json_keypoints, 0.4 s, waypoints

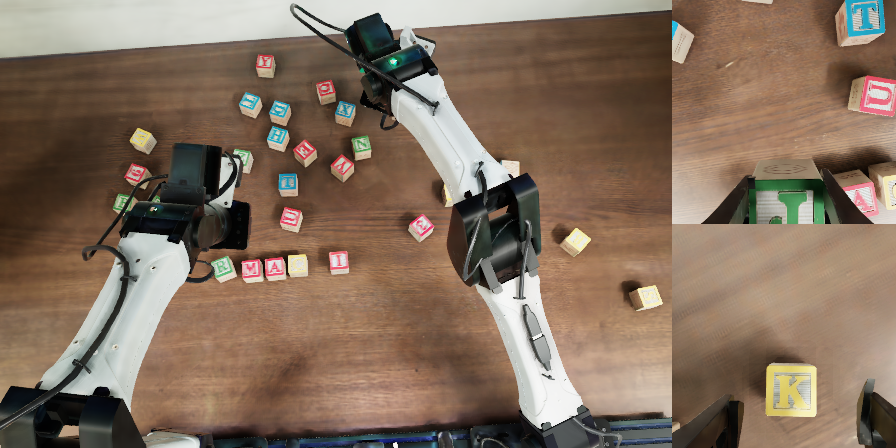R 569 -99 67, 43 -22 -88, -44 -90 1, 59. L 343 191 114, 36 -5 -93, -12 -99 1, 30. Camera 47 15 902, 34 2 -94, -5 -100 -4
{"right": {"points": [517.0, -72.2, 172.3, 586.0, -63.4, 66.8, 551.1, -134.3, 67.7]}, "left": {"points": [299.8, 197.0, 225.4, 340.5, 165.9, 114.1, 346.4, 215.8, 113.6]}}

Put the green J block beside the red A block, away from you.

{"right": {"points": [517.1, -72.2, 172.4, 586.0, -63.4, 67.0, 551.3, -134.2, 67.8]}, "left": {"points": [243.3, 159.7, 228.6, 290.0, 150.3, 118.0, 289.9, 170.3, 118.0]}}
